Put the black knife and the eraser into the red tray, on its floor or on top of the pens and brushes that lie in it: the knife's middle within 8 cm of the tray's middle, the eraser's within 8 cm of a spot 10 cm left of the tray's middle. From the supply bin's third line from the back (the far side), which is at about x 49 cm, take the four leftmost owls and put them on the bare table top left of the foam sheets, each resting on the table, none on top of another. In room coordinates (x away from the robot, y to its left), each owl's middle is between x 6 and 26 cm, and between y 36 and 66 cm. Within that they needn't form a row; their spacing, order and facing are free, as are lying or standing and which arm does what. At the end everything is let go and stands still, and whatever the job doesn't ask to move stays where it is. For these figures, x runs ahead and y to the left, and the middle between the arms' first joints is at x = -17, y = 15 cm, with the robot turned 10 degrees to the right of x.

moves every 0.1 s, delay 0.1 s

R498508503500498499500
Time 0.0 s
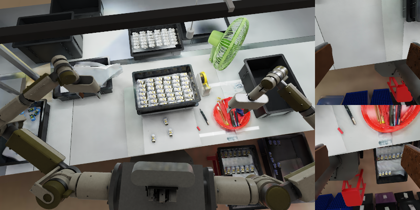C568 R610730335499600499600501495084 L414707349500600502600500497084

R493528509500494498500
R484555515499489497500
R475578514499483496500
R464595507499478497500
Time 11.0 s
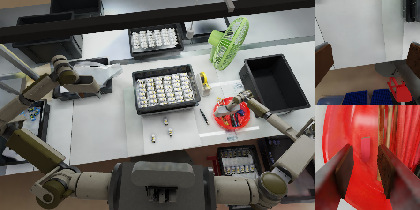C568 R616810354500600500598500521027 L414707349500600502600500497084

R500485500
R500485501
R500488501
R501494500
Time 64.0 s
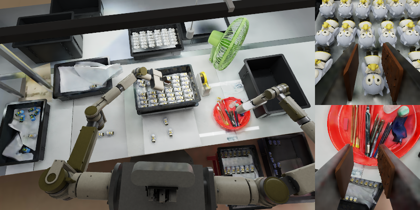C568 R635771350497600508593500537027 L524785408574567510513500401025

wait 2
L500504500
L500509499
L500509500
L500507500
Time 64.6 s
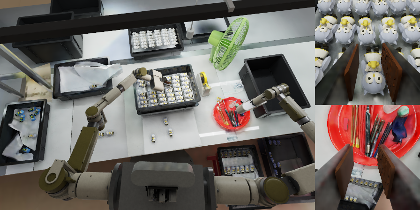C568 R635771350497600508593500537027 L523787409574567510513500401024

L501503500500500500506
L500501500500500500506
L500500500
hold
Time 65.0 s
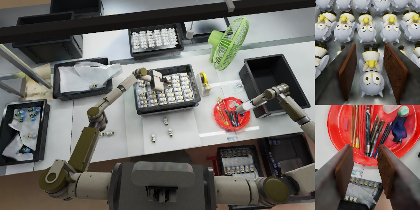C568 R635771350497600508593500537027 L524788409574567510513500401030

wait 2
L500502500
L500505500
L500506500
L501506499
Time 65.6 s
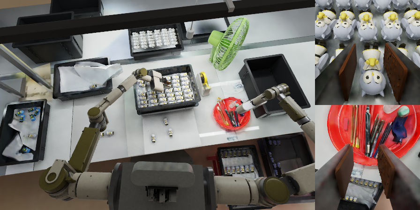C568 R635771350497600508593500537027 L523790409574567510513500401030

L501504500500500500485
L500501500500500500485
L500500500500500500489
L500500500499500500489
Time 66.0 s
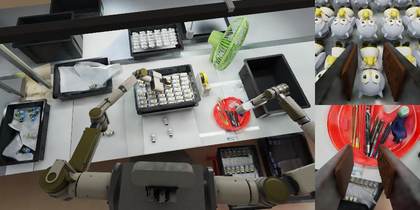C568 R635771350497600508593500537027 L524791409574567510513500401027

L500500500500500500489
L499494500
L496489498
L494487500
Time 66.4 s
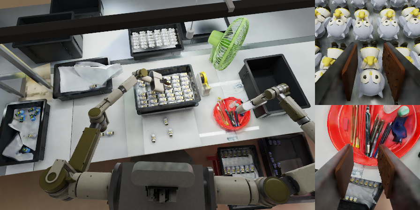C568 R635771350497600508593500537027 L523789407574567509512500401027

L494486501
L495486500
L495487500
L495490501
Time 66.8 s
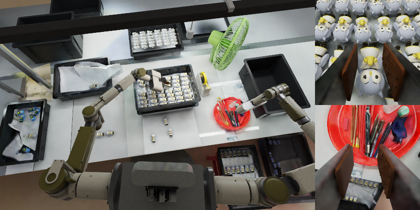C568 R635771350497600508593500537027 L521784407574567509512500401027

L497496501
hold
hold
hold
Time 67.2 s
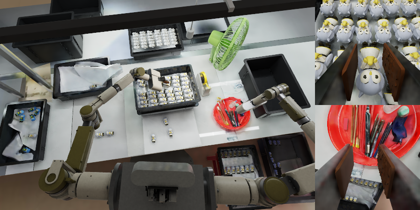C568 R635771350497600508593500537027 L521783407574567509512500401027

L495498502
L481493503
L463486504
L447479504
L434473501
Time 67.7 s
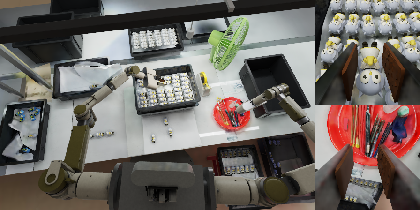C568 R635771350497600508593500537027 L507777409574567509512500401027

L427468496
L424465490
L426465482
L431467477
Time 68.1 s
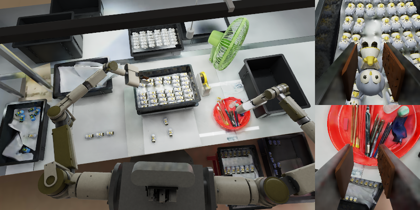C568 R635771350497600508593500537027 L477763404574567509512500401027

L440470474
L451473474
L465481480
L479488487
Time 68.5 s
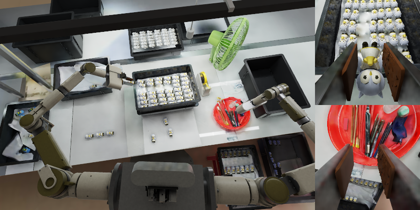C568 R635771350497600508593500537027 L456752394574567509512500401027

L492496496
L498499500
hold
hold
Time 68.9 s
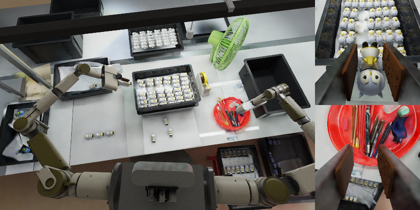C568 R635771350497600508593500537027 L454750393574567510513500401027

hold
L498509495
L491533480498500499490
L483561459497500498490
L477580438496500498490
L473587420495499499490
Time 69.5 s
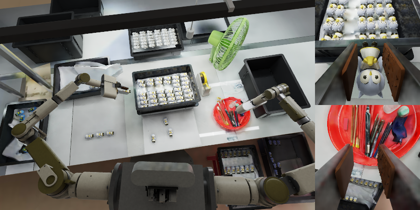C568 R635771350497600508593500537027 L448772378575565508512497401027

L472584408494498500490
L473573404495499500490
L477557410495499501490
L482537428496499501490
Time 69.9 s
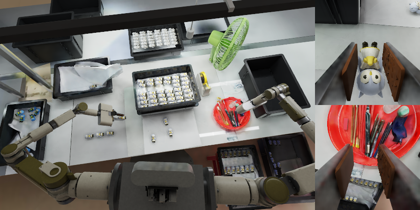C568 R635771350497600508593500537027 L436802340575566504514491401027

L489522454
L495508482
L499501496
hold
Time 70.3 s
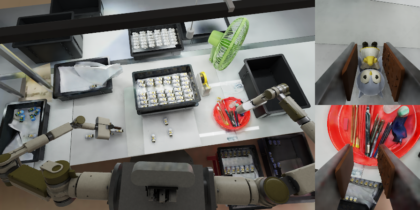C568 R635771350497600508593500537027 L433808328575566503514489402027

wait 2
L499506500
L500512500
L500510501
L501508500
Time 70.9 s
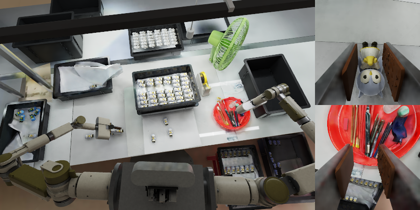C568 R635771350497600508593500537027 L433811328575566503514489402027

L500507500
L500506499
L500505500
L501503500499500500514
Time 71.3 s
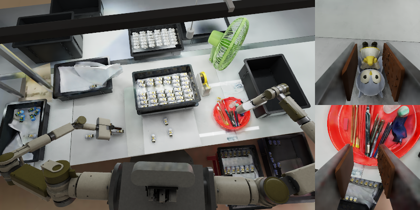C568 R635771350497600508593500537027 L433813328575566503514489402027

L501501500500500501508
hold
hold
hold
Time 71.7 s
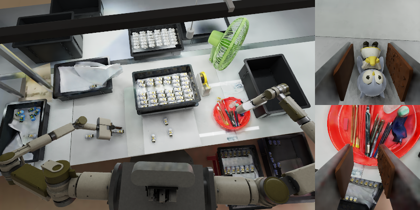C568 R635771350497600508593500537027 L433814329574567503514490401035

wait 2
L499494500
L500488500
L499486500
L499486500
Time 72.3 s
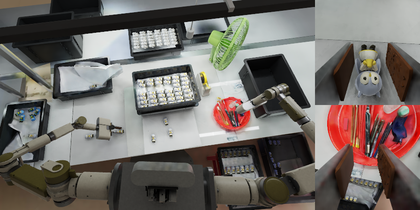C568 R635771350497600508593500537027 L433810328574567504514490402035

L499486501
L500486501
L500492500
hold
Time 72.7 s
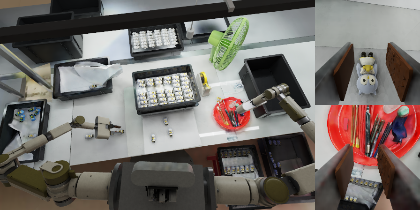C568 R635771350497600508593500537027 L433805328574567504514490402035

hold
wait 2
L495492507
L483469521
L472444534
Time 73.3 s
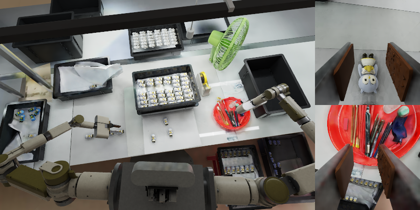C568 R635771350497600508593500537027 L431799331574567502513489402035

L466431536
L468431531
L479452520
L492482509
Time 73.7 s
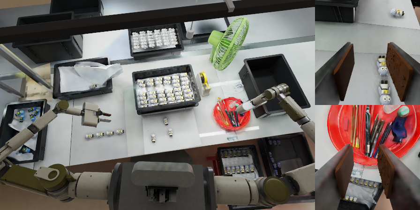C568 R635771350497600508593500537027 L419773344574567503514490401035

L498496503
hold
hold
hold
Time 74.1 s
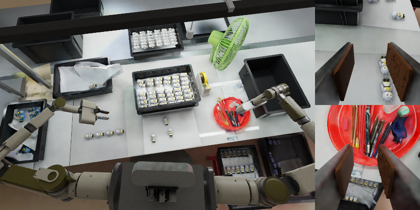C568 R635771350497600508593500537027 L419773344574567504514490401035

hold
hold
hold
hold
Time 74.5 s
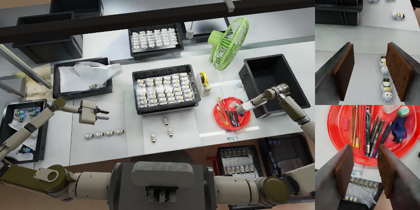C568 R635771350497600508593500537027 L419773344574567504514490401035

hold
hold
hold
hold
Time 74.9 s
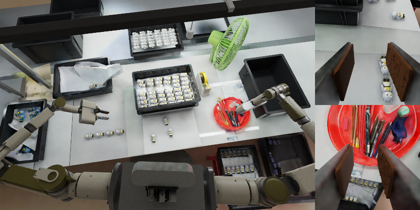C568 R635771350497600508593500537027 L419773344574567504514490401035

hold
hold
